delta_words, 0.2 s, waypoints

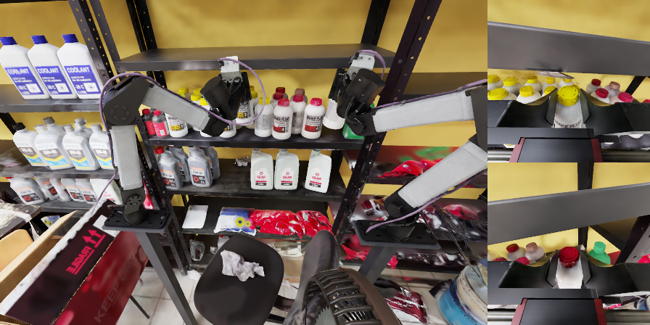R 349 231 749, 34 -23 91, 94 9 -32, 47. L -20 227 799, 16 -33 93, 98 -9 -20, 46. Camera 443, -2 59 81, 100 3 0

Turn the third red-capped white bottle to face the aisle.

R down 16 away 2 tipnear 2 cw 12 close 14 L right 10 down 19 away 14 ccw 4 tipleft 1 close 19
